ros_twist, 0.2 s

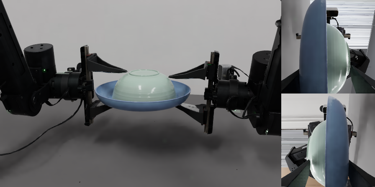R 398 -57 137, 2 100 4, -3 4 -100, 52. L 397 49 141, -1 -100 4, 2 4 100, 61. Camera -331 -111 344, 95 16 -28, 16 -99 0

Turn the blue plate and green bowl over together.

right_twist: {linear: {x: 0.000, y: 0.005, z: 0.019}, angular: {x: -0.07, y: 0.01, z: 0.02}}
right_gripper: {position: 0.067}
left_twist: {linear: {x: 0.000, y: -0.001, z: 0.012}, angular: {x: 0.03, y: 0.00, z: -0.01}}
left_gripper: {position: 0.070}
